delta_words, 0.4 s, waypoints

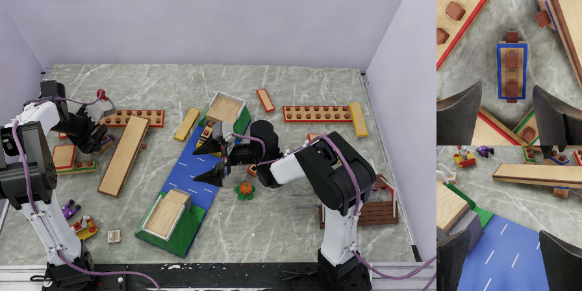R -32 860 467, -99 8 -5, -5 0 100, 78. L -346 931 583, 39 85 36, 65 2 -76, 57. Camera 974, 3 85 52, 100 -3 0

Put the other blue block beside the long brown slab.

R right 0 tipaway 0 L right 7 down 16 tipnear 2 ccw 1 tipright 1 open 1
